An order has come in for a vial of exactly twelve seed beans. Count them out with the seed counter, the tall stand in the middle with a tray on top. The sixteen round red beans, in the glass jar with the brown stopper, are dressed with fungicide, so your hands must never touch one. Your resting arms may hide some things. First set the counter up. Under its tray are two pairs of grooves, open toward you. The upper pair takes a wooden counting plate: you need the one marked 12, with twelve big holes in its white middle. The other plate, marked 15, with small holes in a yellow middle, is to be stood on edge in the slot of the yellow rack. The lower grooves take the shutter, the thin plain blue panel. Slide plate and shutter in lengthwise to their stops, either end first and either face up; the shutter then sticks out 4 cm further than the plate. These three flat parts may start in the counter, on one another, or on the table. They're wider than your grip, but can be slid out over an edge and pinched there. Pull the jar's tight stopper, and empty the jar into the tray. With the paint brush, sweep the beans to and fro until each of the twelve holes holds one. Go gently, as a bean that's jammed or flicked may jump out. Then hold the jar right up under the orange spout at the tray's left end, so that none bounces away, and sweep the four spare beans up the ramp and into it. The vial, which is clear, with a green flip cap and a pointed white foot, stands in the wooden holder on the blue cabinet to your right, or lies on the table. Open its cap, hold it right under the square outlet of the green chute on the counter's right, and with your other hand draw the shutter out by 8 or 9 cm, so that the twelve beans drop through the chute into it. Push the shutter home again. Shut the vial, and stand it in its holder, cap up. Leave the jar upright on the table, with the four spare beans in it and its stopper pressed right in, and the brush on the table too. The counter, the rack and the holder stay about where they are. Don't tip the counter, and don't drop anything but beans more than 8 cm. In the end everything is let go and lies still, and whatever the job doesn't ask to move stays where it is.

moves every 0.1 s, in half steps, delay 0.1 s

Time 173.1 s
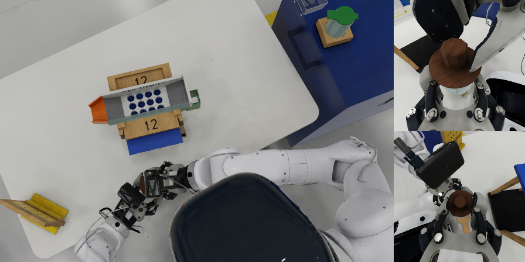C579 R469785272419558492490500600050e599755279 L473802275561526575578500437075e444752157

hold
R501502498500498500460
R501502498500498500460
R501502498498500499463
R501500498498500499474
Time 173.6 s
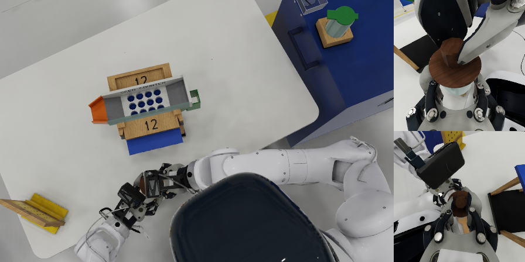C579 R469785272419558492490500599027e599755280 L473802275561526575578499437075e444752157

R501500498500500500475
R500500500500500500475
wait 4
R500488500
R500478500
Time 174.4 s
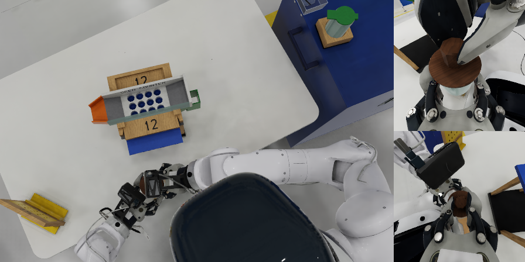C579 R469785272419558491490501599027e599755280 L473802275561526575578499437075e444752157

R500468500
R498462499 L498506499
R496448498 L496508498
R496444503 L499504497
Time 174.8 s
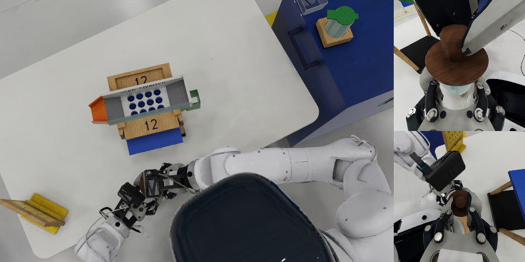C579 R469779271420559491490501599027e598754281 L473802275561526575578500437075e444752157

R495460504
R495480504
R496492503
R496492503
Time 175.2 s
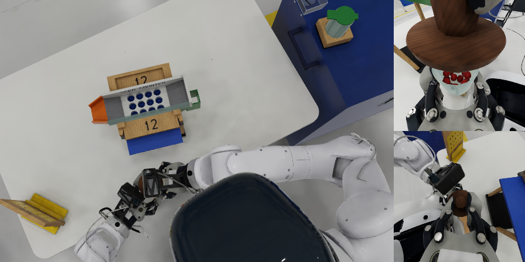C579 R469775271419558491490501599027e598753282 L473802275561526575578500437075e444752157

R496492503
R498494504
R498494504
R499496502
hold
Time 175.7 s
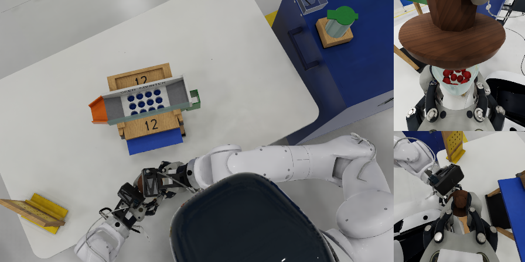C579 R469774272419558491490501599027e598753282 L473802275561526575578500437075e444751156

hold
hold
L477496483
L452494467501502503490
L435496461
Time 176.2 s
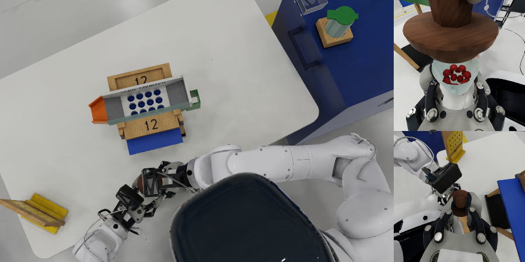C579 R469774272419558491490500599027e598753282 L469801272562525574577500436075e442749155

L436498459500498504490
L437494462499498506490e457452479
L436486463499500506490e453446482
R506514501 L445466480500500509490
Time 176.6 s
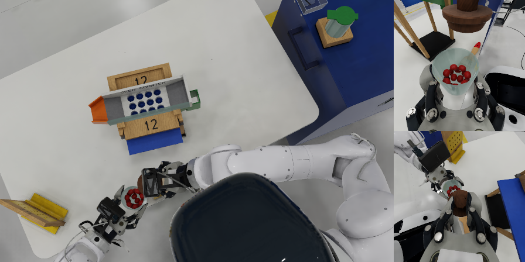C579 R469774272419558491490500599027e598753282 L457799264561527575577503436075e436741151

R512528502501502498490 L455448494499500511490
R516538500499504497490 L463442501502500510490
R515536497 L474440511503500511490
R517536498499502497490 L484438521502500510490e469458499
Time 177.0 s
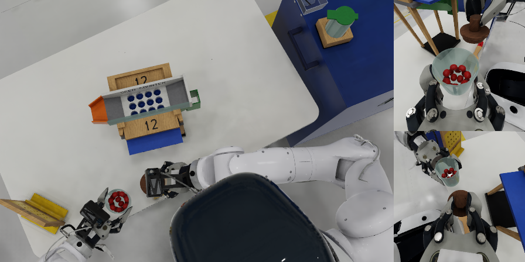C579 R471779272418557493492500600027e601754280 L449789264559531575577507437075e429733148

R516536500501502498490 L488428527503500511490e466456504
R510526498 L491454518502502508490
R511528497499502497490 L493454517501502507490
R512530499499504497490 L488444523500500509490
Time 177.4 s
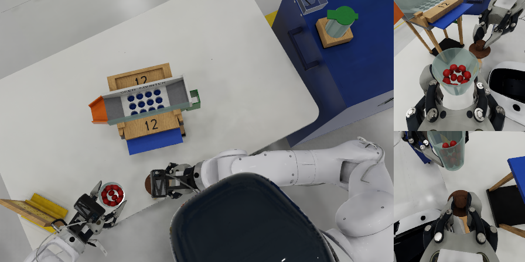C579 R473784272418558495493500600027e603754279 L448778268557534575576511436075e425726148

R514536499 L487426529503500511490
R510526498 L491450520502500508490
R506528497501502498490 L491450520502500508490
R504532497 L489442526502500510490e482474513
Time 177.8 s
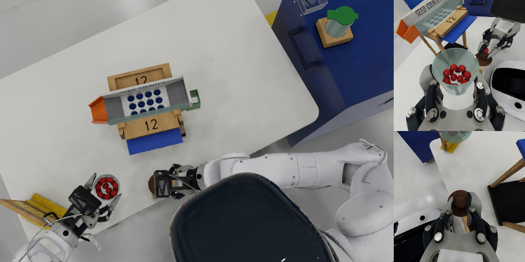C579 R475789273419558497496499600027e605754277 L446767272555537575575516436075e422722149

R503538495499502497490 L487426534505502512490e480472516
R502524496 L490452522504500509490
R492522494 L496458529503500511490
R484526496500502500490 L497454539501500514490
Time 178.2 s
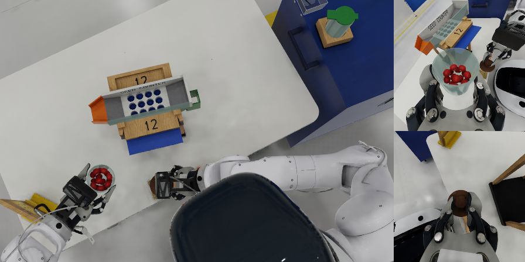C579 R474794272419559498497499600027e604755276 L444757277553540575574522436075e419720153

R483532493 L500436550505502516490
R472530492 L504444556506502519490
R462530491 L507450563507500522490
R452522492 L513460566507500522490
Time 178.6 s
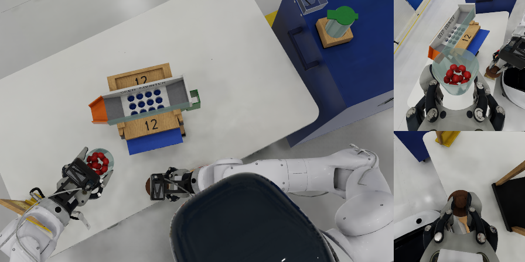C579 R469800272419559499498499600027e599758274 L445747288548545576570533436075e418724161

R450520491e449518484 L515466569507502522490
R450518491e449516482 L518478573506502523490e494516579
R450518491 L518486573506500523490e496510580
R449518493 L520494572504500522490
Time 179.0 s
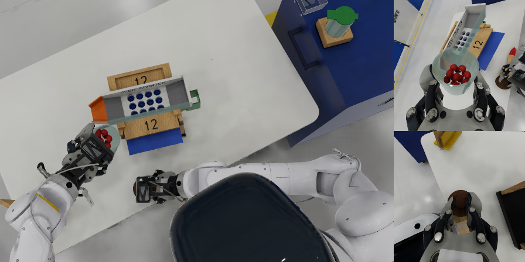C579 R459804270419559499498499600027e589760272 L448743301540550577562547437075e418728176

R450518491 L522498573504502522490
R450520491 L524500574504502522490
R452520492 L523502571504500522490
R465526493 L522502564505500521490
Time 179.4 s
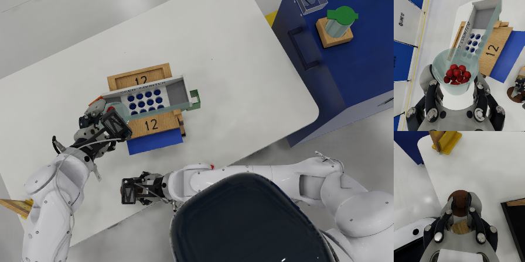C579 R449807270419559499498499600027e580761270 L452744316532554578552558438075e420730190

R480530494 L518500555504500518490e507486556
R489530494 L512500545501500514490e501482546
R493516496 L505500525500500509490
R497510496 L505500521501500507490
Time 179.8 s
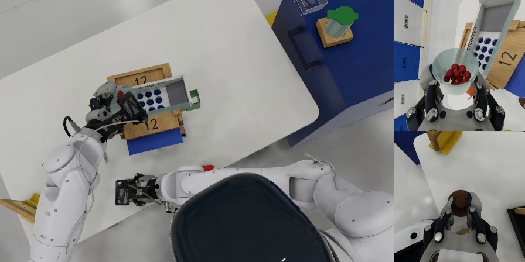C579 R446812269419559499498499600027e575761269 L456744324527556578546564439075e421729200

R499508497 L503502524502500508490
R499510497 L506500523501500507490
R500508496 L506500519500500504490
R500506496 L502498517502498505490e498486517
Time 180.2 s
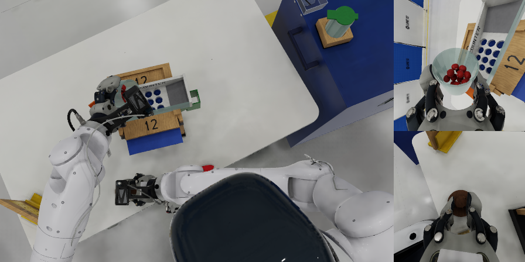C579 R446813269419559499498499600027e575761268 L457745328525557579542567439075e422729203

R500506496 L502500517502498505490e497484514
R500508496 L500500516502500505490
R500508496 L500500516502500505490
R500506496 L501498512
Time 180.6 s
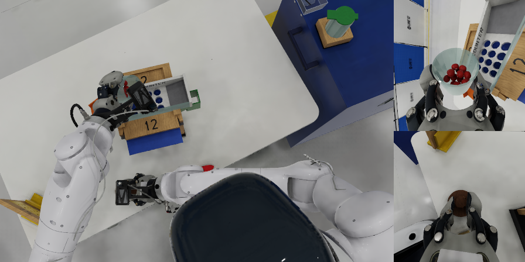C579 R446814269419559499498499600027e575761268 L457745331522557579540569439075e422727206

R498504495 L501498507
R498502495 L496498503
R500500496 L496500503
L496498503
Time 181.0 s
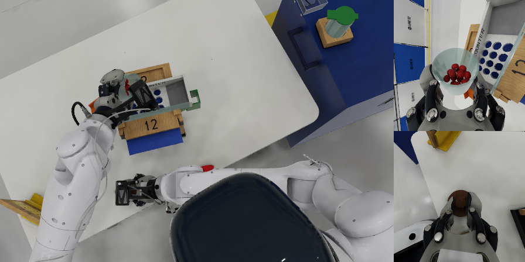C579 R446815269419559499498499600027e574761268 L458745331522557579540569439075e423727207

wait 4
R500502500500502500530 L500502500501500512490
R500500500500502500530 L500506500503500524490
R500500500500500500525 L507506499506502528490
R500500500500500500507 L507506499506502528490
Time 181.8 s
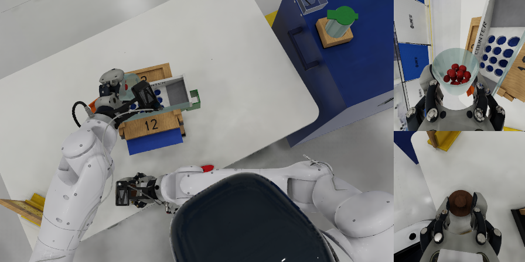C579 R446815269419559499498499600055e576761268 L457746332514557581530575441075e423726207

R521478500 L505504498503500524490
R540456501502498501500 L508504498503500520490
R548446503502496501500 L508504498504502518490
R547462505511484501500 L507506499502502517490
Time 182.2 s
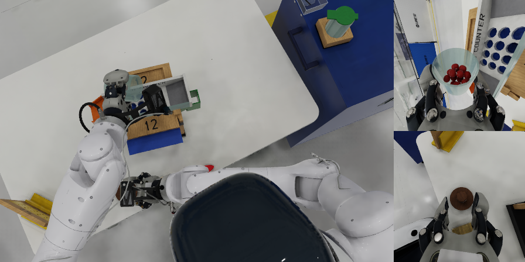C579 R453808269419559498496499600055e581761271 L457747331504557582518581443075e423726208

R544476503519472503500 L505504498504500518490
R536492505523470503500 L507500499502502517490
R528498506523470503500 L508502498502502513490
R526502502521468502500 L504498500502500513490
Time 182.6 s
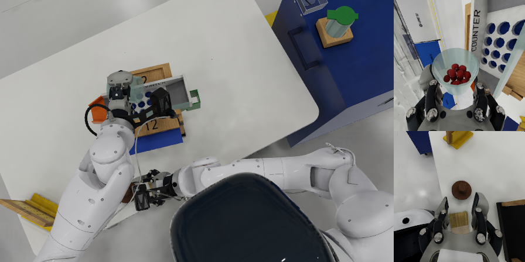C579 R460805268419558489475484596055e589757277 L457747331498555583508583445075e423726209

R525502504521468502500 L505500498501500512490
R524502506523468503500 L507500499501502512490
R526504507523468503500 L505500498502502513490
R527504505521468502500 L505500498502500513490
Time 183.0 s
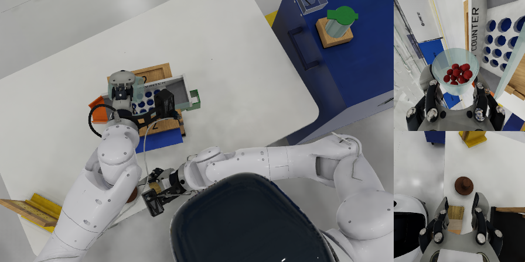C579 R465805268422559479454469583055e591753284 L458747331493554584501584446075e424725210

R526506507521470502500 L505500498501500512490e497490505
R526504507521470502500 L507500499501502512490e497488505
R528506508522468501500 L505498498502502513490
R528504508522468501500 L504498497502500513490
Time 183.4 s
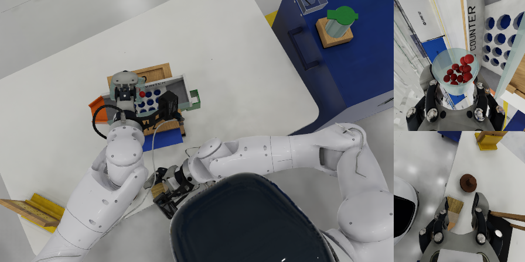C579 R470806268427561470437456564055e592748290 L458747331489552584494584447075e424724211

R528504511521468502500e505480521 L505498498502500513490
R529504509521468502500e506480519 L507498499502502513490
R529506509521470502500 L507496499502502513490
R529504509522470501500 L507496499501500514490
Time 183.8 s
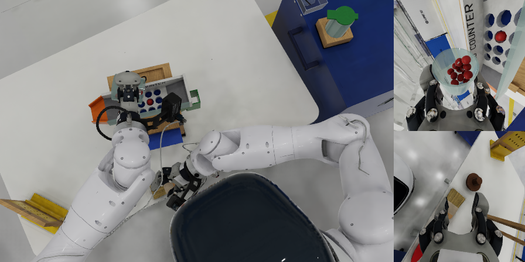C579 R476807269433565464426447541055e593743294 L459747331484550585486585448075e424724213

R530504507522468501500 L508494498501500514490
R528502508521468502500 L508496498502502513490
R529504509522468501500 L505494498504502514490
R531504510522468501500 L505496498501500514490e497484510
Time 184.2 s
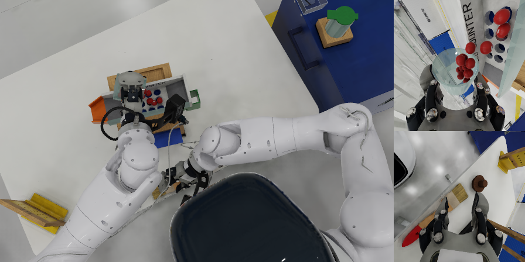C579 R482808270442571460420442513055e593738299 L459746331479546586478584450075e424723214

R530502507522468501500 L508496498501500514490e498482512
R530502507521468502500 L507492499503502515490
R528502506521468502500 L507496499502502513490
R529504509522468501500 L505498498501502507490
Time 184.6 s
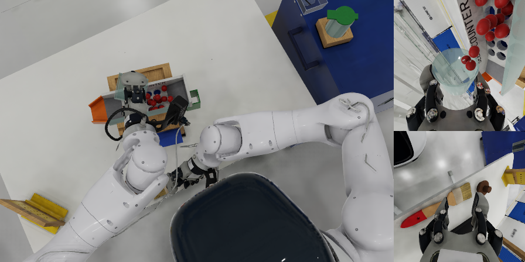C579 R488809271451577459421441485055e592732303 L460745331475543587470582451075e424721216

R528502508521468502500 L504500497
R525500509521468502500
R525502509520468501500
R523500508520468501500 L496506500498500487490
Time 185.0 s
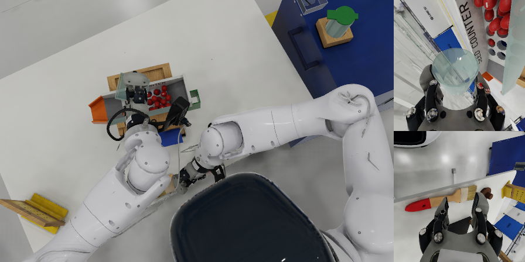C579 R494810273459582460428444458055e590726307 L461745331475542587469582452075e424721215

R521502507521466500500 L493510501494500472490e489492487
R518500505520466501500 L486508501496498466490e486494484
R517500507520466501500 L482504504495498468490
R517500507520466501500 L485504503496498466490
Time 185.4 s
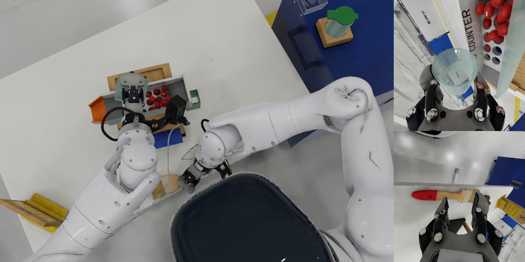C579 R498810274468588464442452435055e587720309 L460747331486551585487584448075e422720213

R514498508520464501500 L485502503496498466490
R514500508518464500500 L486500501494498465490
R511500508519466499500 L486498501496498466490
R510500510519466499500 L487494502496498466490
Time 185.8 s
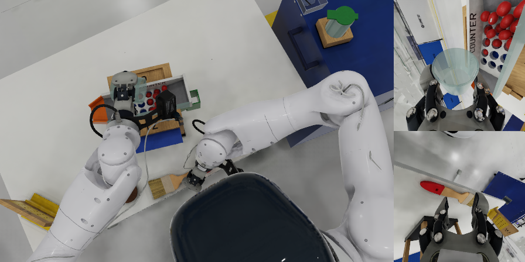C579 R501811276476592470461462416055e583715311 L459747331500556583508583445075e421721210

R507498508518464500500 L490494502494498465490
R508498511518466500500e457448509 L490490502496498466490
R506498510518466500500e451442508 L490490502495498468490
R508498515519464499500 L490492502493498467490
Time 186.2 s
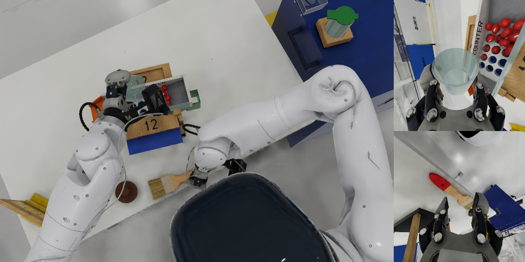C579 R503810278482596476483473405055e576707312 L458746331514558581528576441075e420721208

R505500512519464499500 L493492501494498465490
R506500510519464499500e451454494 L493496501497498480490
R504498509517464498500e446446491 L493500501
R506498514520464497500
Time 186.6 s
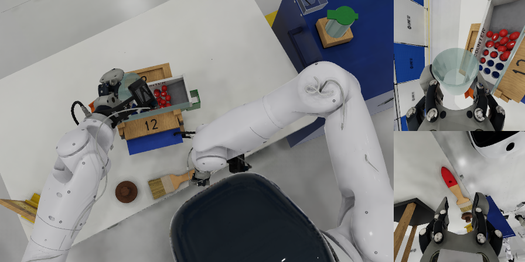C579 R504810280488598485508486401055e567699311 L458745331522557579539569439075e420722207

R504500514519464499500 Le504510500
R506500510517464498500e452454483 Le504510500
R505498512517466498500e444446477
R504498509512478499500
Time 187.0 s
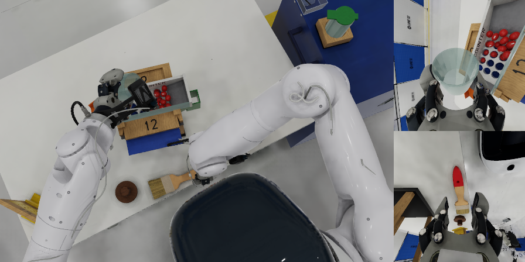C579 R505810284492600496532498405055e559692309 L457745331522557579540569439075e420723207

R500498500504492502500
hold
hold
hold
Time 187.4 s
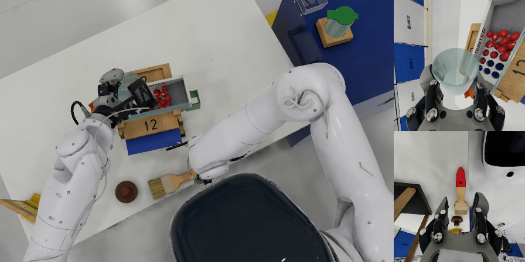C579 R505810284491600497535500406055e556689308 L457745331522557579540569439075e420723207

hold
R498520499
R497536496
R500500500
R500500500500500500500
